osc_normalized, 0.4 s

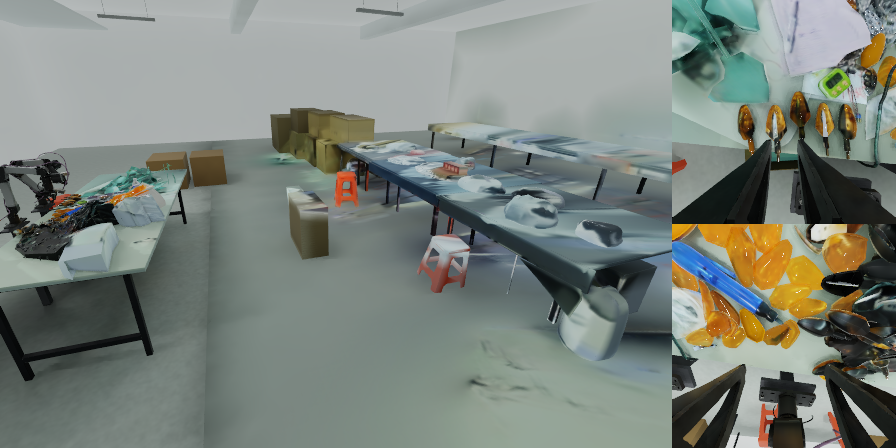R 270 -170 177, -1 1 -100, 20 -98 -1, 81. L 158 375 176, 48 4 -88, 10 -99 1, 26. Camera 1726 -3287 1052, 27 88 -39, 95 -30 0

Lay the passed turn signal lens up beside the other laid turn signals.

done
